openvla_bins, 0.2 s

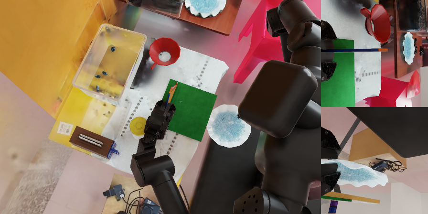R 349 39 1421, -71 68 19, -27 -1 -96, 8. L 25 -8 1288, 31 -62 72, 93 34 -10, 4. Camera 1317, 0 -31 -95

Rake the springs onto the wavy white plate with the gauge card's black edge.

105 128 126 128 128 128 0 142 133 126 128 128 128 0
